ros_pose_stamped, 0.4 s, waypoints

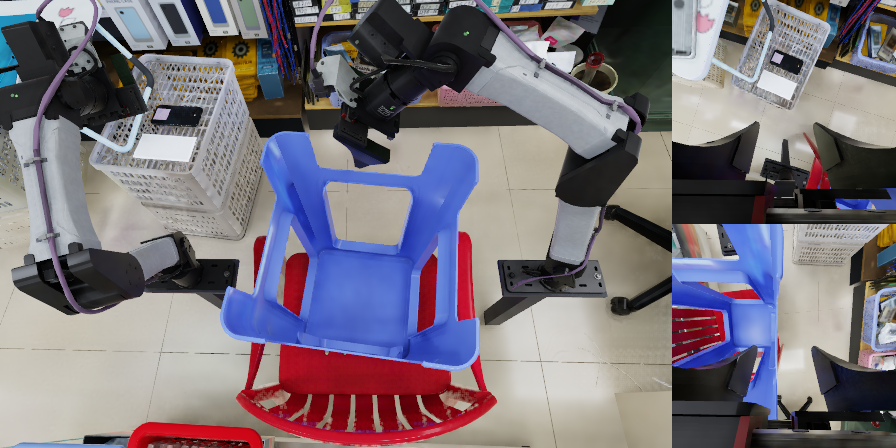R 162 6 730, 7 61 -79, 100 -9 1, 87. L 246 474 731, 72 22 -65, 29 -96 -1, 86. Camera -255 0 1281, 42 8 -90, 3 -100 -7
right_pose: {position: {x: 0.1615, y: 0.0064, z: 0.7302}, orientation: {x: -0.699, y: -0.639, z: -0.242, w: 0.211}}
right_gripper: {position: 0.0868}
left_pose: {position: {x: 0.2456, y: 0.4737, z: 0.7311}, orientation: {x: -0.900, y: -0.130, z: -0.412, w: 0.063}}
left_gripper: {position: 0.0858}

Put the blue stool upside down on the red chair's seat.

right_pose: {position: {x: 0.1731, y: -0.0171, z: 0.8213}, orientation: {x: -0.655, y: -0.603, z: -0.376, w: 0.256}}
right_gripper: {position: 0.0866}
left_pose: {position: {x: 0.2457, y: 0.4736, z: 0.7313}, orientation: {x: -0.899, y: -0.130, z: -0.413, w: 0.063}}
left_gripper: {position: 0.0870}
